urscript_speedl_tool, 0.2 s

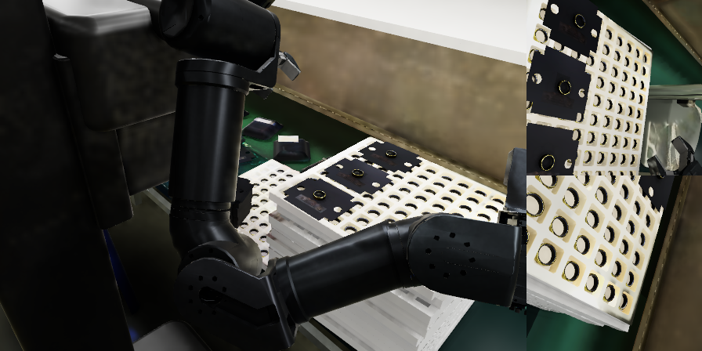R 339 445 500, 27 57 78, 94 2 -33, 107. L 50 326 813, 69 60 -41, -52 0 -86, 107. Camera 707, 0 54 84, 100 0 0

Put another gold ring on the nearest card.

halt
